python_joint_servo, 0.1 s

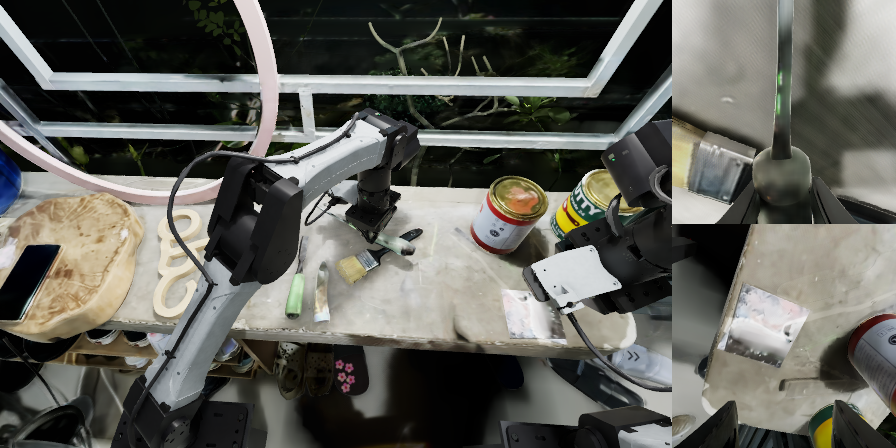R joints 11 66 66 -80 0 -102, 197 -260 194, 16 4 -99, 90 40 17, 47. L joints -37 144 128 -79 6 -95, 361 3 40, -12 -4 -99, 84 -53 -8, 25. Camera -17 33 629, 56 7 -83, 6 -100 -4
right.servo_j([0.201, 1.158, 1.154, -1.396, -0.002, -1.783])
right.gripper.move(0.047)
left.servo_j([-0.648, 2.511, 2.239, -1.374, 0.107, -1.660])
left.gripper.move(0.025)

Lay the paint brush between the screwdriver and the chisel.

right.gripper.move(0.048)
left.servo_j([-0.628, 2.348, 2.102, -1.343, 0.093, -1.498])
left.gripper.move(0.000)
